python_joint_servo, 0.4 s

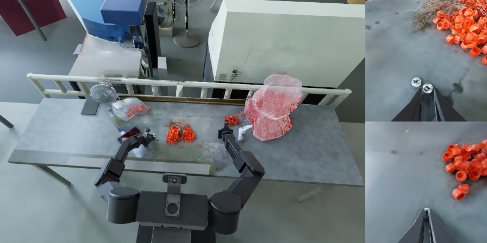R joints -50 33 69 -54 -70 -14 18, 646 -296 13, 76 7 -64, 8 -100 -1, 6. L joints 31 -31 -31 61 33 -36 -22, 550 213 12, 58 -59 -56, -71 -71 0, 16. Camera -156 -38 1316, 55 3 -84, 7 -100 1
right.servo_j([-0.879, 0.571, 1.208, -0.942, -1.222, -0.247, 0.320])
right.gripper.move(0.006)
left.servo_j([0.535, -0.544, -0.538, 1.070, 0.584, -0.635, -0.379])
left.gripper.move(0.016)

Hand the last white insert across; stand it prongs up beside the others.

right.servo_j([-0.884, 0.577, 1.204, -0.968, -1.222, -0.276, 0.335])
right.gripper.move(0.000)
left.servo_j([0.529, -0.557, -0.524, 1.130, 0.616, -0.622, -0.431])
left.gripper.move(0.032)
